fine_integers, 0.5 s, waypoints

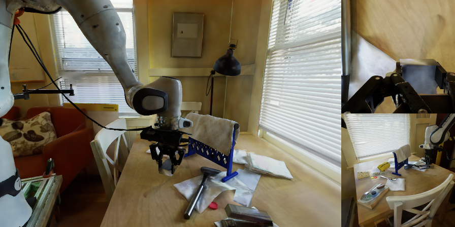R 497 13 85, -3 1 -100, -73 68 3, 49. Camera 286 -528 430, 38 90 -21, 92 -39 1
49750,1251,8488,12433,-28542,-281,4901

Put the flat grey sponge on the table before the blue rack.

43195,9012,6929,13894,-28165,-138,888
